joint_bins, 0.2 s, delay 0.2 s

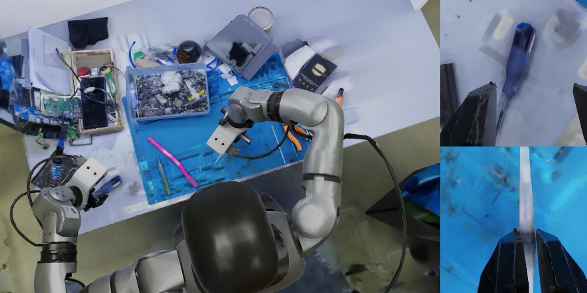R joints -94 -42 113 9 32 4 47, 250 -76 52, -19 17 -97, 81 59 -5, 9. L joints 2 81 5 -16 -19 43 -61, 217 269 93, 19 -29 -94, -83 -56 1, 47. Camera 42 24 1045, 19 -6 -98, -29 -96 0

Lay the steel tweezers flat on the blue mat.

130 129 120 122 151 156 114 0 128 128 128 128 128 128 128 145
